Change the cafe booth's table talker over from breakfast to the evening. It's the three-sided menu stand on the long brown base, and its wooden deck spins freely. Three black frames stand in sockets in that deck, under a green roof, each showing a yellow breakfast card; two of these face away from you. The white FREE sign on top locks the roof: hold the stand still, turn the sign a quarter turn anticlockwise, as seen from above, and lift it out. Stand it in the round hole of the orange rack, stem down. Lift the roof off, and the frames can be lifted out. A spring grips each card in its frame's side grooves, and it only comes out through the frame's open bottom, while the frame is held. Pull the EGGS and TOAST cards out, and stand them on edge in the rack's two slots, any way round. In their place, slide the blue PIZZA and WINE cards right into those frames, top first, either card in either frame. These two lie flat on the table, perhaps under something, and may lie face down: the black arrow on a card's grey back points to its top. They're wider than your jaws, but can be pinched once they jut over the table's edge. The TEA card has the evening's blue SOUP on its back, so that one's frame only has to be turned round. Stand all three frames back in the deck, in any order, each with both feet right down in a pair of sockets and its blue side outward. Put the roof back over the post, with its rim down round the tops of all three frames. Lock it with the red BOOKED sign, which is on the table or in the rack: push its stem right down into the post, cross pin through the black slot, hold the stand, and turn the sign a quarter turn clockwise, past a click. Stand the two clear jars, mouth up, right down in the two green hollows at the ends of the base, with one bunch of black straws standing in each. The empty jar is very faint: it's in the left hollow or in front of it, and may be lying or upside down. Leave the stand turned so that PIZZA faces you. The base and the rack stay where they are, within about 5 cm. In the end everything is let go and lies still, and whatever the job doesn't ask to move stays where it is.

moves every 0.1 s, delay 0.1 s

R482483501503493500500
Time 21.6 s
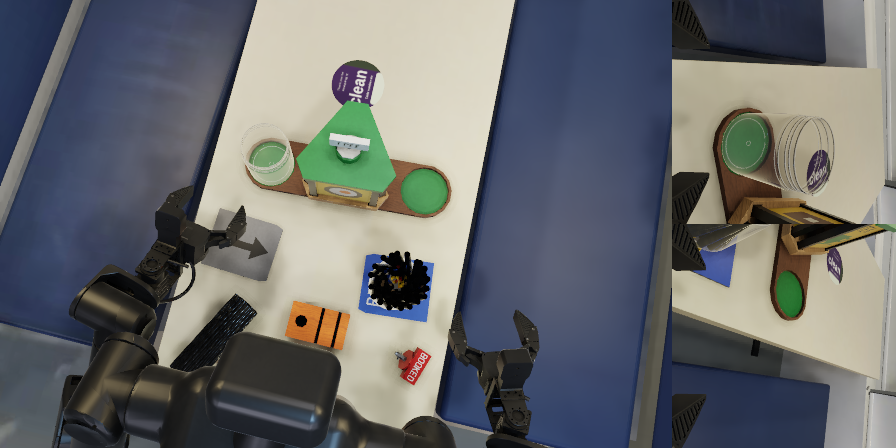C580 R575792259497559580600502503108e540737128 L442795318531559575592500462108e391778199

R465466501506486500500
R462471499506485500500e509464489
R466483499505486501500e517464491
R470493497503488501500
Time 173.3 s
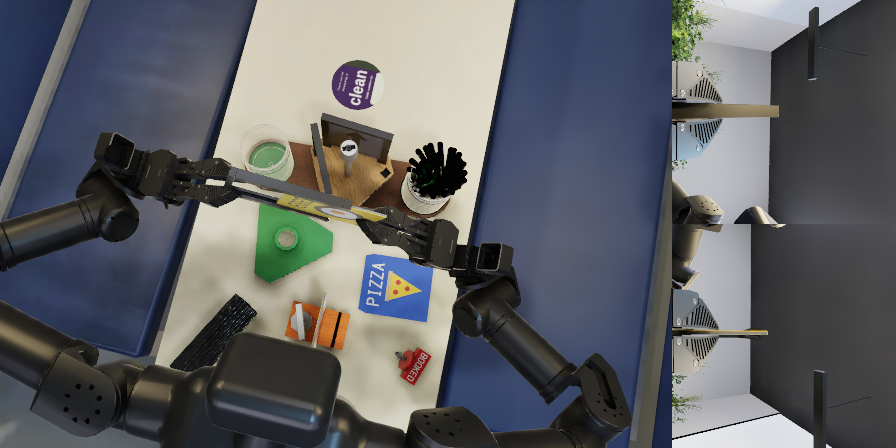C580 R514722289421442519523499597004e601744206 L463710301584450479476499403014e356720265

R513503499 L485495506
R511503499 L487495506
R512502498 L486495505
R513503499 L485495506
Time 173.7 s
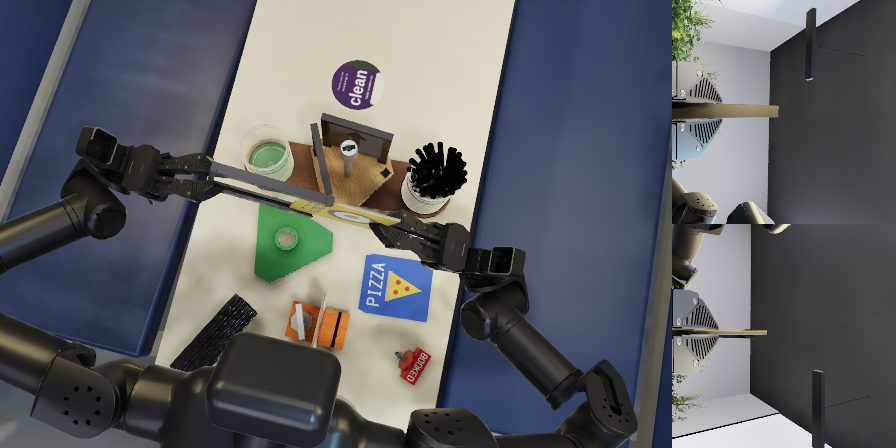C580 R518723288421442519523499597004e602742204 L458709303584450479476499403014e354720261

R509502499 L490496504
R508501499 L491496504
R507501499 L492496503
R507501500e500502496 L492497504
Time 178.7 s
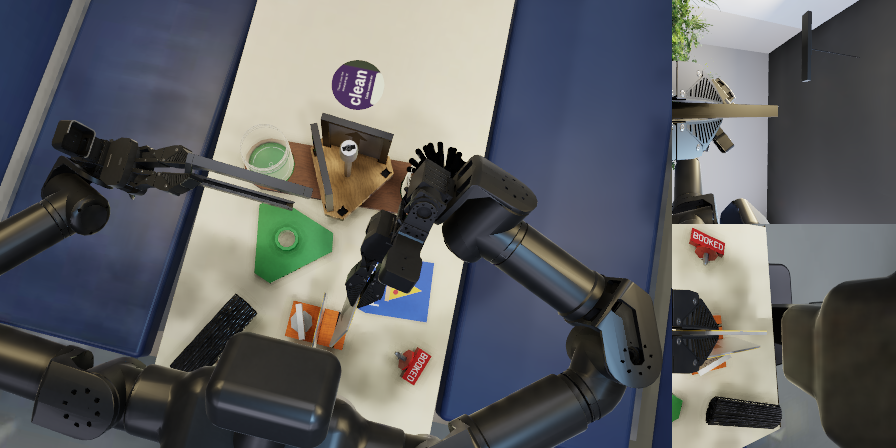C580 R509749256472581449407490535004e597710240 L451707305584450480477500403014e352720257

R490519484508495493497
R487524482511495492497
R487523480510494492497e493484508
R490523483508496494497e493485508
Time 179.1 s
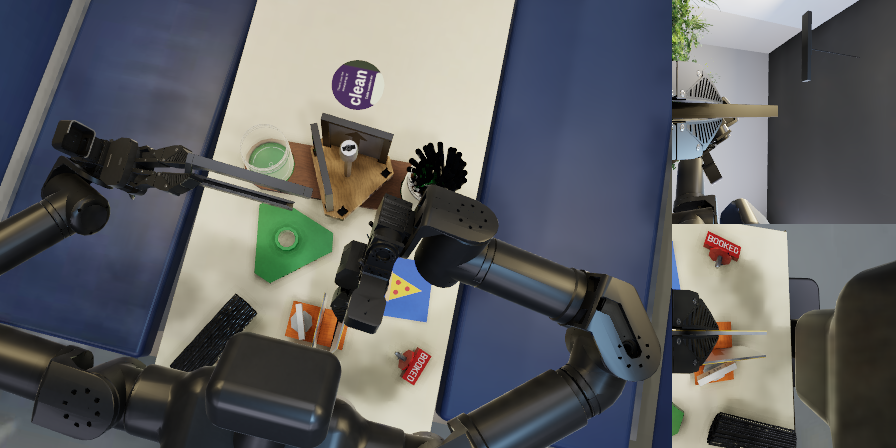C580 R505756251482589457404495529004e596707242 L451707305584450480477500403014e352720257

R494523487507497494497
R495521488506497495497
R495516492504498497497
R497513495
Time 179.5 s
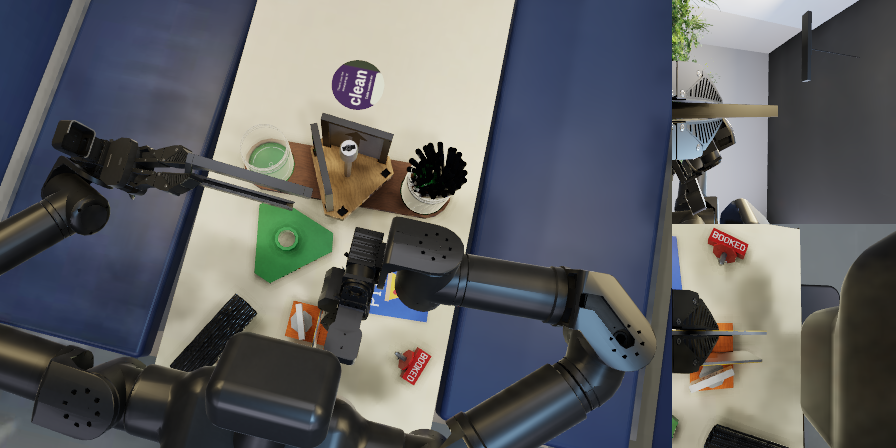C580 R501765245490593466403499525004e593703245 L451707305584450480477500403014e352720257

R499513498e498497503
R499512499e498496502
R500509500
R500507501
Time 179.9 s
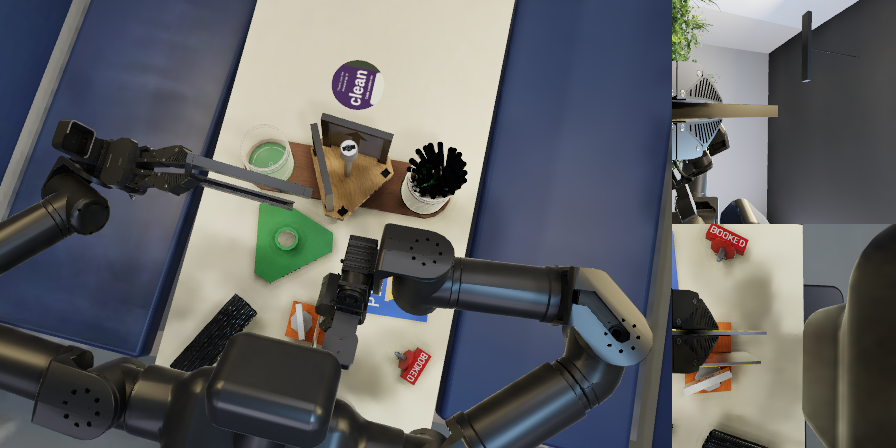C580 R501769245491593466403500525004e593703246 L451707305584450480477500403014e352720257

R500507500501500499497
R500507500
R499507499
R499507499
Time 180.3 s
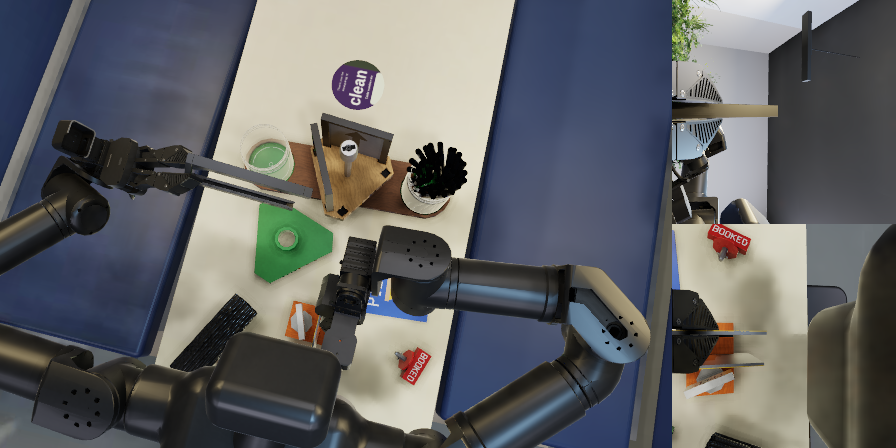C580 R501771245492594466403500525004e592703246 L451707305584450480477500403014e352720257

R499504499
R500502500e499496501
hold
hold
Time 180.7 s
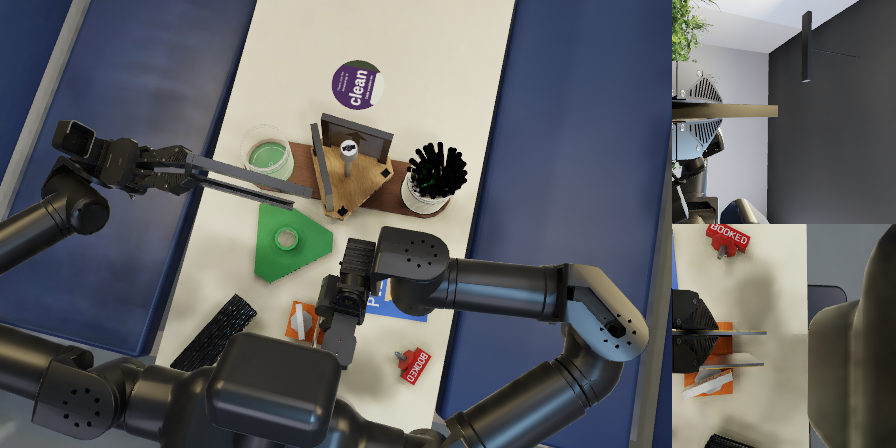C580 R501773245492594466403500525004e592703246 L451707305584450480477500403014e352720257

hold
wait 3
R499503500
R498506501500499501497
R499506501
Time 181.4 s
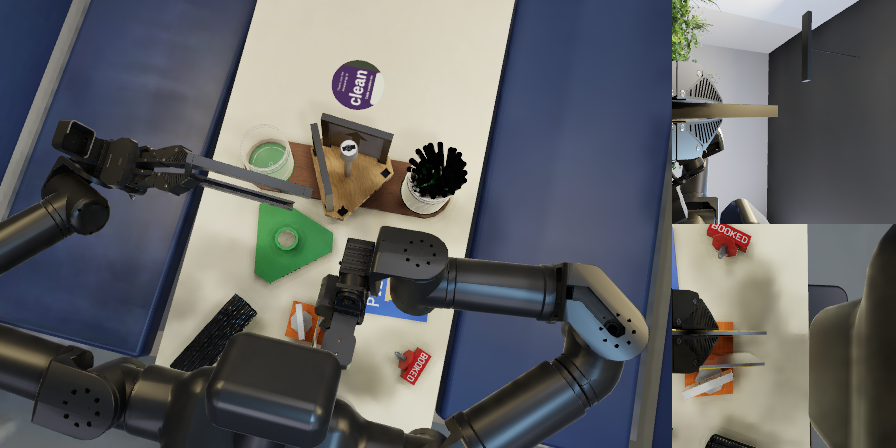C580 R501774245491594467403500524004e592703246 L451707305584450480477500403014e352720257

R500505500
R500505500
R500506499
R500507499
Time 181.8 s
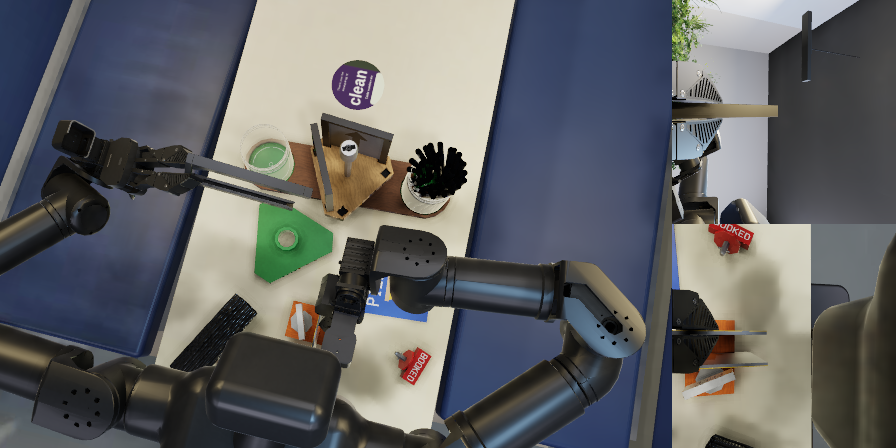C580 R501775245491594467403499524004e592704247 L451707305584450480477500403014e352720257

R499505499
R499502499
hold
hold
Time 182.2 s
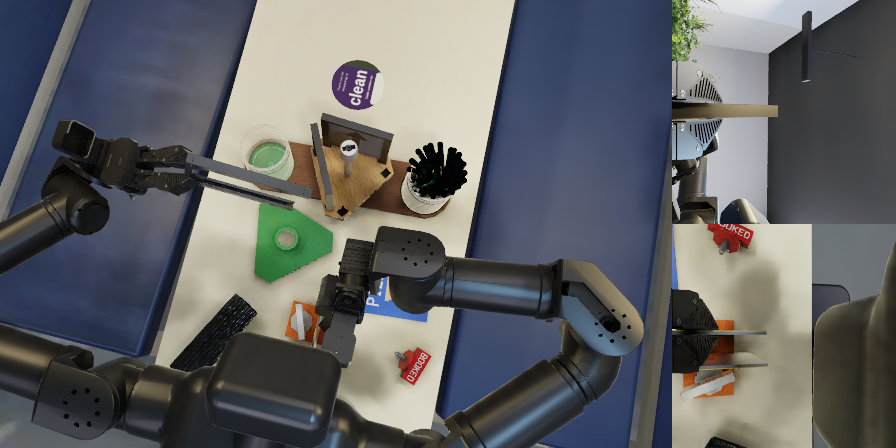C580 R501777245491594466403500524004e592705247 L451707305584450480477500403014e352720257

R500503500
R500505500
R500505500
R500505499500500501497
R499506499501500502497
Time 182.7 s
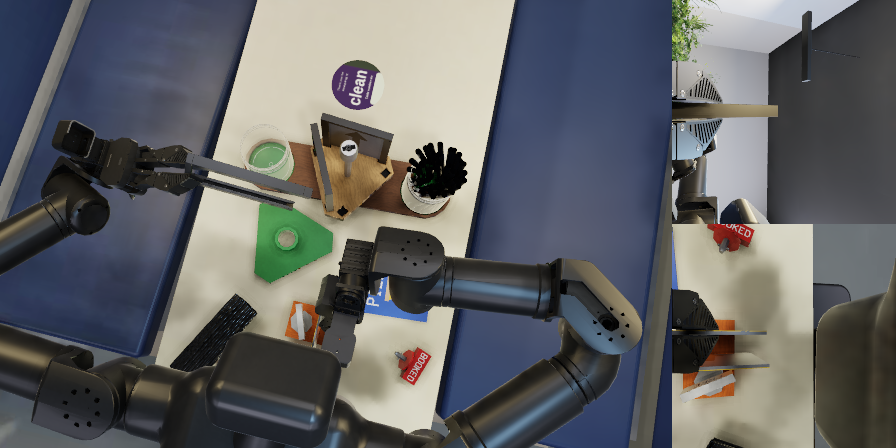C580 R501778245491594466403499524004e592705247 L451707305584450480477500403014e352720257

R499505500
R500502499
hold
hold
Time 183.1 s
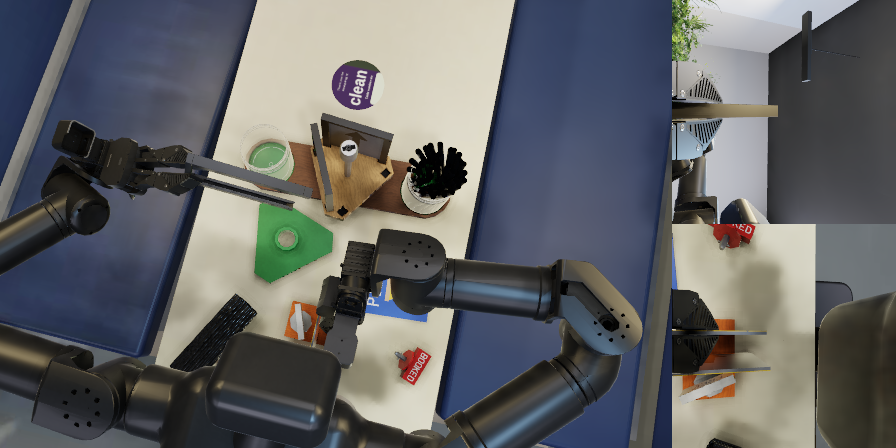C580 R501780245490594467403498524004e592706246 L451707305584450480477500403014e352720257

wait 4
R499500500500500500514
R499500500500500500513
R501500500499500500511
hold
hold
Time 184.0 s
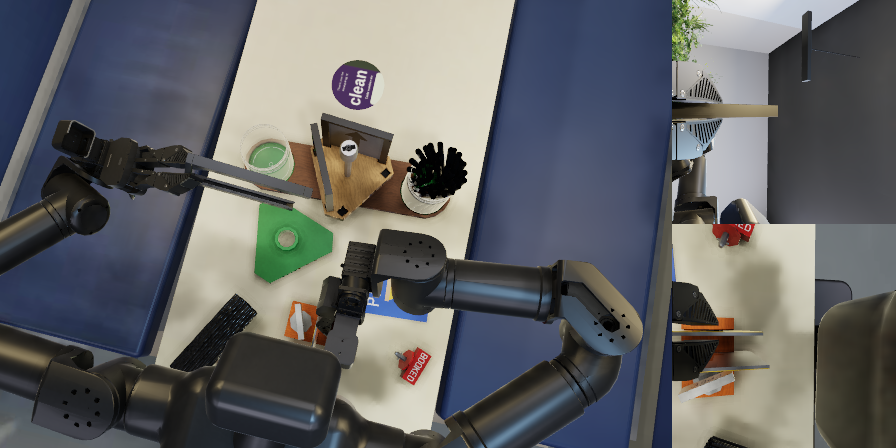C580 R500780245489594467403497524016e593707246 L451707305584450480477500403014e352720257

hold
hold
hold
R502485504
R502470508
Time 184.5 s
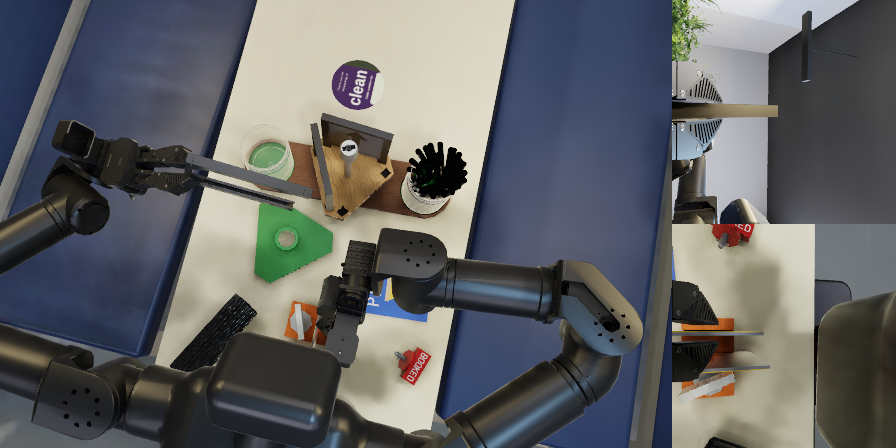C580 R501779245489593466403498524016e593706246 L451707305584450480477500403014e352720257

R505468520504506499534
R510474526505512499534
R513486526505517499526
R513495526505519499510
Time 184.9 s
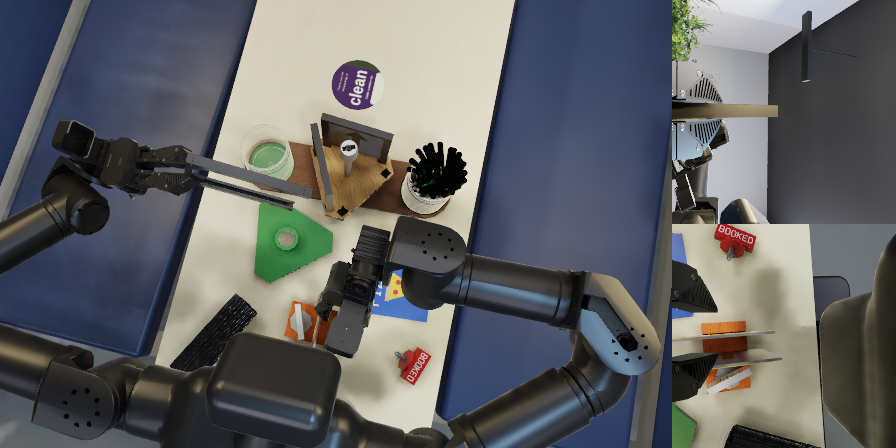C580 R504768252487594470406498535044e595702242 L451707305584450480477500403014e352720257

R512499520503519500500
R511500516501519501500
R510502511499519503500
R509503508498519505500
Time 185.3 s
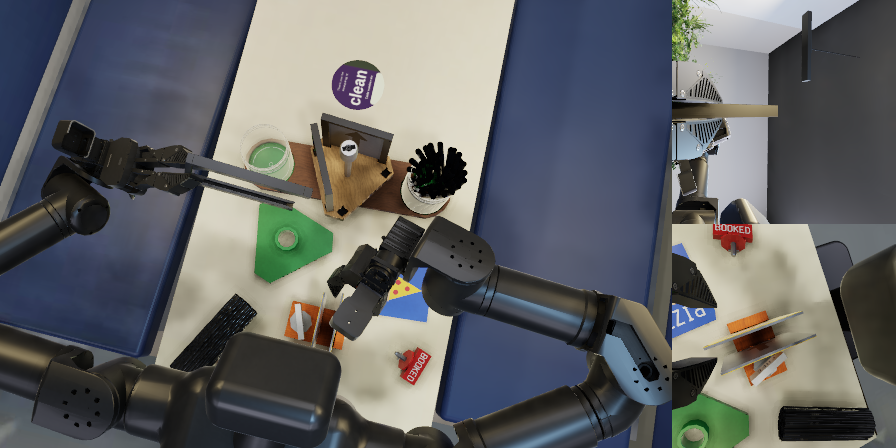C580 R508768260479595477420496559049e601701233 L451707305584450480477500403014e352720257

R508504504496518506500
R506505501495518507500
R506506501495518507500e511515472
R506507501495518507500e510515471
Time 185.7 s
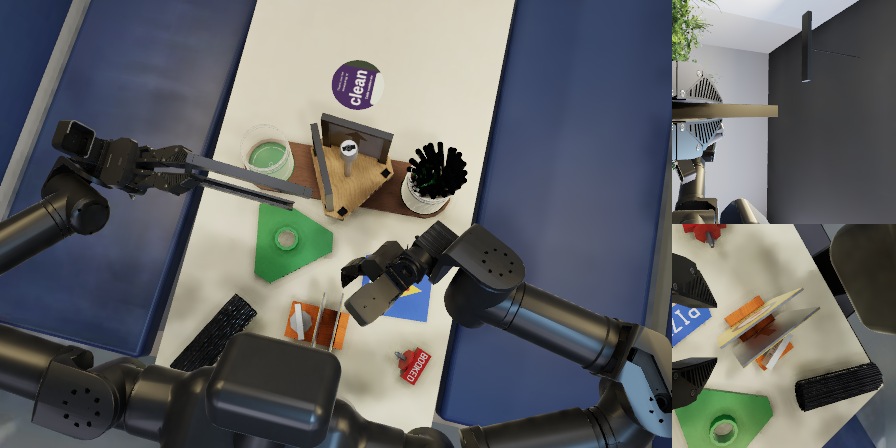C580 R512770262463591480441493581049e606705221 L451707305584450480477500403014e352720257

R505508502496518508500
R505510504497517508500
R506516506497518507500
R507521507496518507500
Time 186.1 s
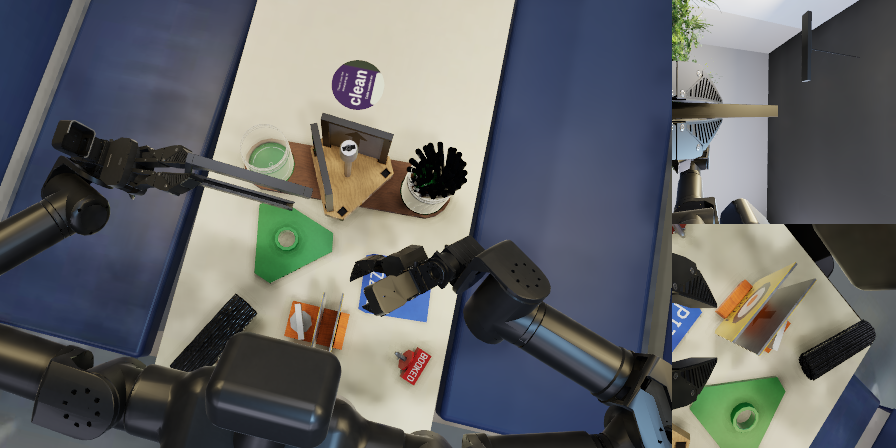C580 R513773264450586487462491592049e608710211 L451707305584450480477500403014e352720257

R508527508496519505500
R509532510496519503500
R508532508495517501500
R508529507496515500500
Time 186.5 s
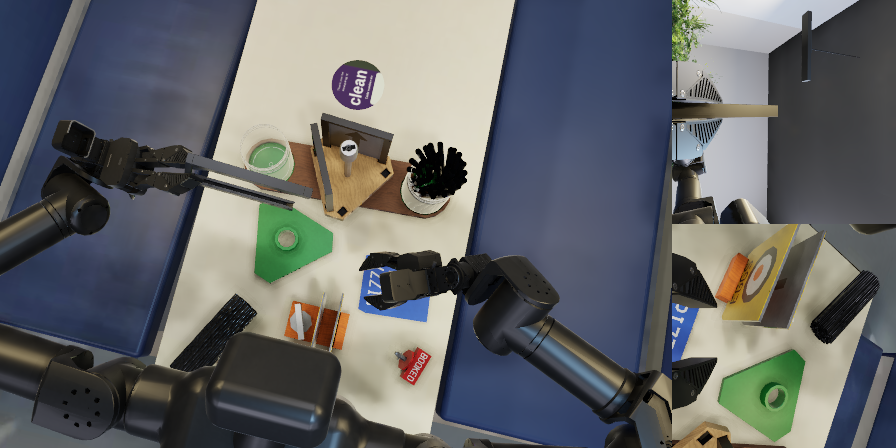C580 R517785269442582499491495599049e609713204 L451707305584450480477500403014e352720257

R506523506497512500500
R504513502498506500500
R503511502498505500500
R503512504499506500500
